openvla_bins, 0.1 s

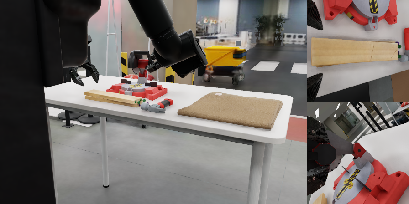R -30 -181 1364, -66 17 74, -29 84 -45, 44. L -290 -71 1335, 48 87 -8, -54 23 -81, 86. Camera 349, 0 -96 -27

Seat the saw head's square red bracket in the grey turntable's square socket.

128 128 128 128 128 128 15 128 128 128 128 128 128 234
